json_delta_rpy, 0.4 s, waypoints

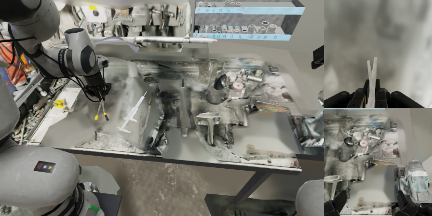R 355 -376 391, 48 1 -88, 0 -100 -1, 89. L 496 415 54, 0 0 -100, 24 -97 0, 14. Camera -103 2 704, 65 12 -75, 13 -99 -4

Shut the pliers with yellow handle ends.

{"left": {"position": {"x": 0.0, "y": 0.0, "z": -28.0}, "rotation": {"roll": 0.1, "pitch": 0.0, "yaw": -0.4}, "grip": 0.00}}
